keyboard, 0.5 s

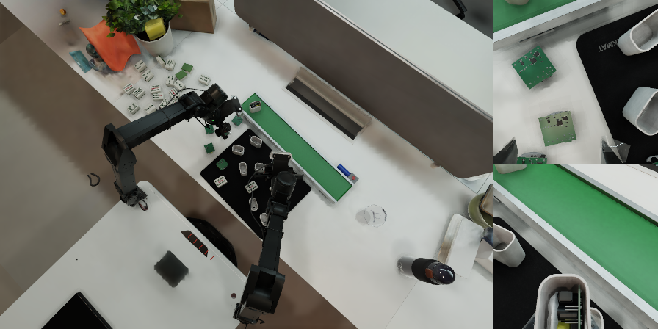R 116 979 251, 5 57 82, 100 0 -5, 27. L -83 957 401, 35 93 11, 37 -3 -93, 51. Camera 1071, 0 97 24, 100 0 0

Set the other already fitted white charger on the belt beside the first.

R> a15 r10 w89 e4 x11 L> a69 f40 s64 k4 q1 j13
